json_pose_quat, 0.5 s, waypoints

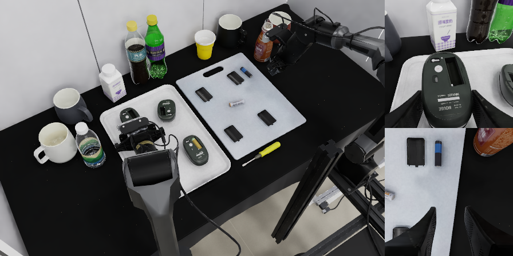R 349 -282 108, 33 3 -94, 9 -100 0, 35. L 424 190 42, 89 -15 -44, -16 -99 1, 58. Camera -196 373 952, 48 -30 -83, -53 -85 0
{"right": {"position": [0.349, -0.282, 0.108], "rotation": [0.006, -0.984, -0.045, -0.170], "gripper": 0.035}, "left": {"position": [0.424, 0.190, 0.042], "rotation": [0.049, 0.845, -0.064, 0.529], "gripper": 0.058}}

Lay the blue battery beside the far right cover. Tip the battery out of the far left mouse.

{"right": {"position": [0.349, -0.278, 0.106], "rotation": [0.006, -0.984, -0.065, -0.167], "gripper": 0.036}, "left": {"position": [0.423, 0.203, 0.020], "rotation": [0.033, 0.861, -0.056, 0.505], "gripper": 0.017}}
